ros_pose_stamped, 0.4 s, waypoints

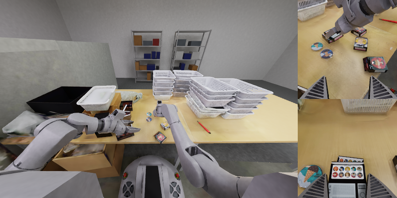R 536 -65 57, 70 -2 -72, -2 -100 0, 71. L 276 123 168, 51 -57 -64, -75 -67 0, 77. Base. Camera -116 24 652, 84 0 -54, 1 -100 0
right_pose: {position: {x: 0.5359, y: -0.0652, z: 0.0568}, orientation: {x: 0.926, y: -0.009, z: 0.377, w: 0.006}}
right_gripper: {position: 0.0713}
left_pose: {position: {x: 0.2762, y: 0.1228, z: 0.1683}, orientation: {x: 0.827, y: -0.369, z: 0.385, w: 0.174}}
left_gripper: {position: 0.0769}
base: {forward: 0.0000, left: 0.0000, turn_left: 0.000}

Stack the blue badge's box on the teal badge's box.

right_pose: {position: {x: 0.5703, y: -0.0646, z: 0.0496}, orientation: {x: 0.926, y: -0.053, z: 0.374, w: 0.022}}
right_gripper: {position: 0.0666}
left_pose: {position: {x: 0.2771, y: 0.1233, z: 0.1685}, orientation: {x: 0.828, y: -0.369, z: 0.386, w: 0.172}}
left_gripper: {position: 0.0782}
base: {forward: -0.0007, left: -0.0001, turn_left: 0.000}
